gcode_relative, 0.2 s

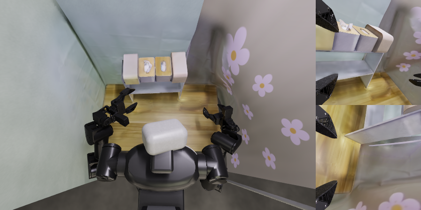R 377 -341 250, 80 20 -57, 25 -97 2, 92. L 378 147 412, 66 -64 -39, -54 -4 -84, 92. Camera 30 12 1263, 32 1 -95, 2 -100 -1

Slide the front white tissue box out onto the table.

T2 G91 G1 X1.2 Y-1.6 Z0.3 A-0.1 B-0.1 C0.2 S92.4
